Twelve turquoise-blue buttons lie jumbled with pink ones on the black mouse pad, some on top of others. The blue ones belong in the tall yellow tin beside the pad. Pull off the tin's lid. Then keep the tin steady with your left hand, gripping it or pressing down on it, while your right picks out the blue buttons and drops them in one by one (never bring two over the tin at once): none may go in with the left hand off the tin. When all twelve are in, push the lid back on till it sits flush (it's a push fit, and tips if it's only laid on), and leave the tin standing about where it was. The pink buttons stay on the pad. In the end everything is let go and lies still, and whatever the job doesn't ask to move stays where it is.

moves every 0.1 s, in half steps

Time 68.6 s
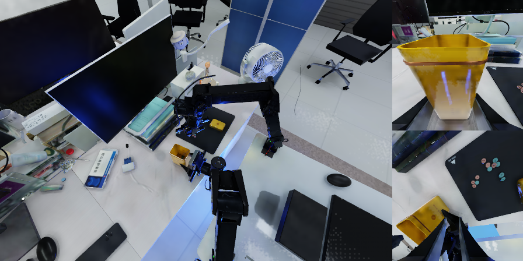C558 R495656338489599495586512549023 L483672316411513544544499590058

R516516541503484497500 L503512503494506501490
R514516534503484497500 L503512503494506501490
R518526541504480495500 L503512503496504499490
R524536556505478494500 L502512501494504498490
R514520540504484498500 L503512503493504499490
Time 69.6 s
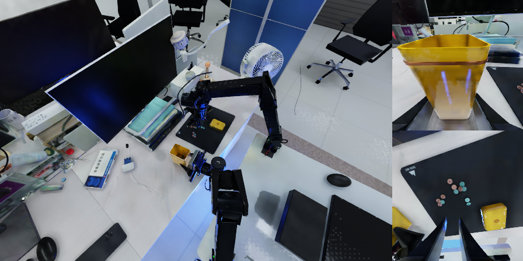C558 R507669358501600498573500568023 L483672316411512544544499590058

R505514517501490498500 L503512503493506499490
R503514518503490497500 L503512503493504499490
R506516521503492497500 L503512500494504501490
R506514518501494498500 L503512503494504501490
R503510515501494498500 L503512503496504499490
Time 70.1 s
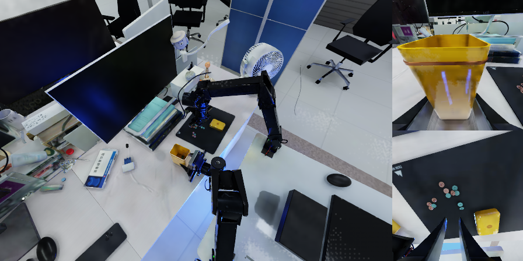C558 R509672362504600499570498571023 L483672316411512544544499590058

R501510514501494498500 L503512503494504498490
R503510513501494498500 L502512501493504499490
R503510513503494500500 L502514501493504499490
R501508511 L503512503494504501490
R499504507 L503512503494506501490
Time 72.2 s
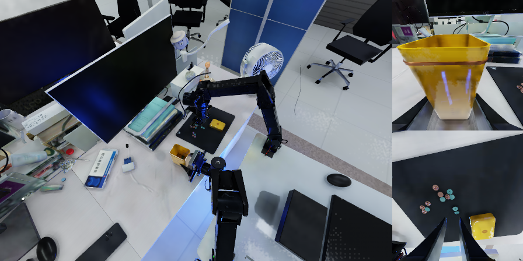C558 R510674365505600501567496574023 L483672316411512544544499590058

L503512503494504498490
L503512503494504498490
R500512503 L503514503493504499490
R499520504 L502512501494506501490
R499522504 L502512501494506501490
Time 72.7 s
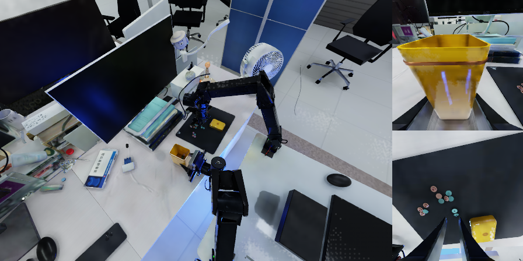C558 R510676365505600501567496574023 L483672316411513544544499590058

R499520504 L503512503494504501490
R499516504 L503512503496504499490
R499514504 L503512503494504498490
R499516502 L503512503494504498490
R500518500 L502514501493504499490
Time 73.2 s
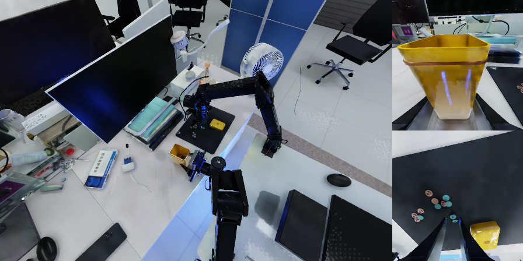C558 R510680366505600501567496574023 L483672316411513544544499590058

R500512500 L503514500494504501490
R497504500 L504512501494504501490
L503512503496506499490
L502512501494504498490
L503512503494504501490
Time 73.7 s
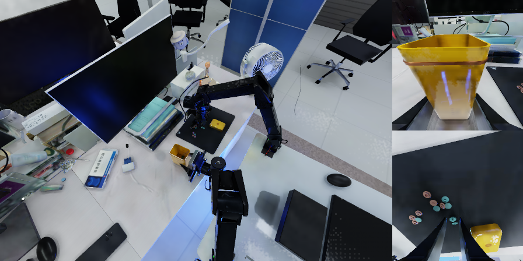C558 R510681366505600501567496574023 L483672316411513544544499590058

L504512501494504501490
L503512503496506499490
L502512501494506498490
L502512501494504498490
R501498498 L503512503493504499490
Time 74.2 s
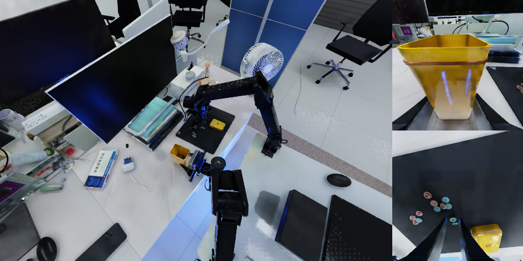C558 R510681366505600501567496574023 L483672316411513544544499590058

L503514503494504501490
L503512500494504501490
L503512503496504499490
L503512503496504499490
L503512503493504499490
L502512501493504499490
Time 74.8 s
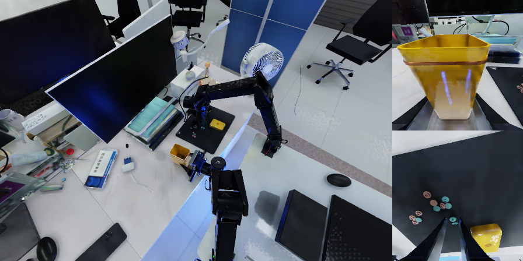C558 R510681366505600501567496574023 L483672316411512544544499590058

L502514501494506498490
L504512501496506499490
L503512500494504501490
L502512501494504501490
L502512501496504499490
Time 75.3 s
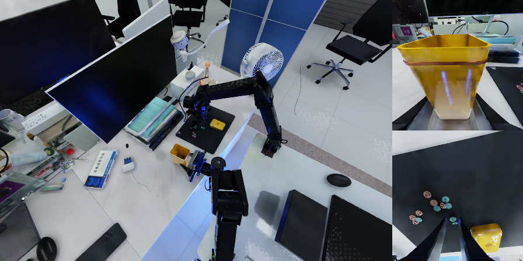C558 R510681366505600501567496574023 L483672316411512544545499589058

R500498500498498499482 L503512503496504499490
R500498500498498499483 L503512503493504499490
R502502501500500500493 L502512501493504499490
R503504503 L503514503493504499490
R502504501 L503512503496504499490
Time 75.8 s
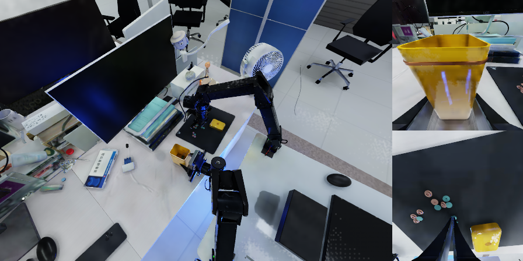C558 R510680366505600501567496574002 L483672316411512544544499590058

L503512503496504499490
R498472499 L502512501494504501490
R497442495 L503512503493506499490
R498452496 L503512503494506498490
R503480497 L503512500494504498490
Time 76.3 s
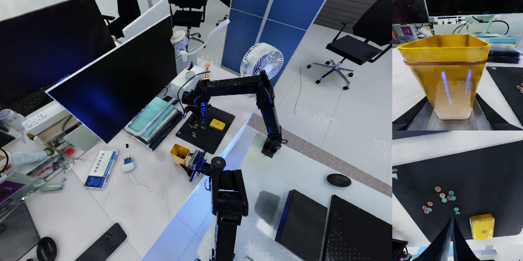C558 R509673365504600501567497575002 L483672316411513544544499590058

R506500499 L503514500494504501490
L502514501494504501490
L503512503496504499490
L503512503494504498490
L503512503493504499490
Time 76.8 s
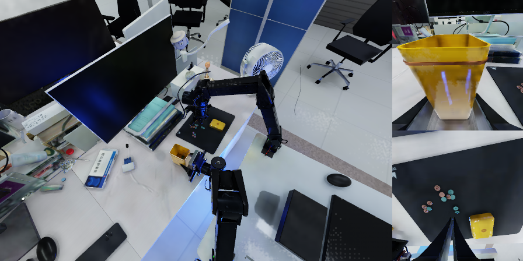C558 R510673365505600501567496574002 L483672316411513544544499590058

L502512501493504499490
L502512501494506501490
L503512503494506501490
L503512503496504499490
L503512503494504498490
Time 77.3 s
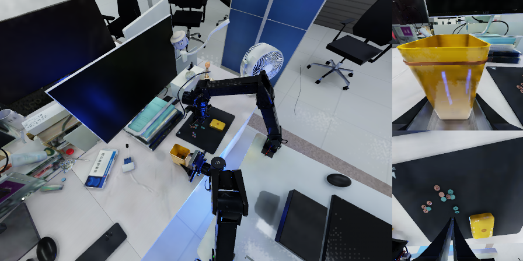C558 R510673365505600501567496574002 L483672316411512544544499590058

L502512501493504499490
L503514500494504501490
L503512500494504501490
L503512503496504499490
L503512503494504498490
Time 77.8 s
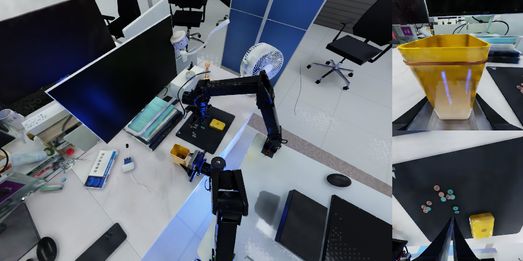C558 R510673365505600501567496574002 L483672316411512544544499590058

L503512503493504499490
L503514503493506499490
L502512501494506501490
L504512501494504501490
L503512503496504499490
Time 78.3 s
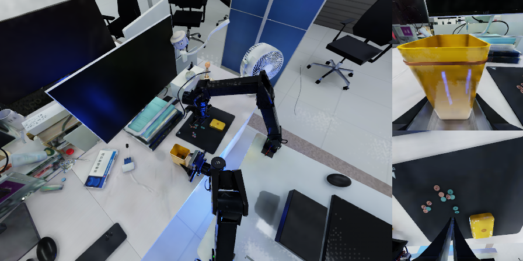C558 R510673365505600501567496574002 L483672316411512544544499590058

L502512501494504498490
L502512501493504499490
L503514503493504499490
L503512503494504501490
L503512503496504499490
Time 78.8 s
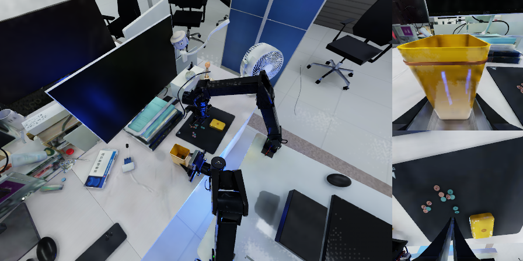C558 R510673365505600501567496574002 L483672316411513544544499590058

R500500500500500500521 L503512503496506499490
R500500500500500500521 L503512503494506501490
R500500500500500500512 L504512501494504501490
L502512501496504499490
L502512501494504498490
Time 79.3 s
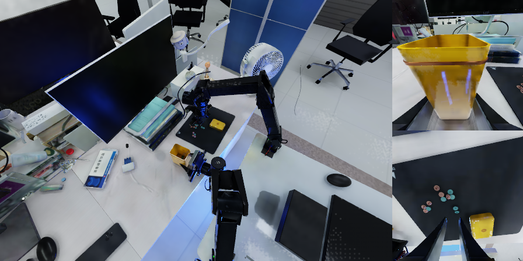C558 R510673365505600501567496574023 L483672316411512544544499590058

L503512503494504498490
L503512503493504499490
R503506500500498500500 L503512503494504501490
R507510498500496500500 L503512500494504501490
R507510498500494500500 L502512501496504499490
